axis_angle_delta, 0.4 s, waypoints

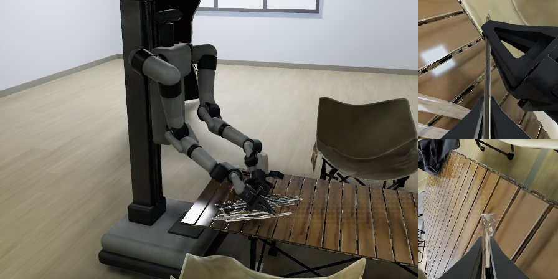R 564 -250 69, 89 -4 -46, -43 -45 -78, 7. L 501 -192 64, 28 -77 -56, -51 -62 59, 7. Base. Camera 868 -1673 875, -34 88 -34, 93 36 0

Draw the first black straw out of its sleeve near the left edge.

right position: 0.0 0.0 -0.1; rotation: 0.73 0.58 0.36 0.3; gripper: 0.0
left position: 0.5 -0.2 0.5; rotation: -0.40 -0.83 0.39 1.0; gripper: 3.6
base: 0.0 0.0 0.0
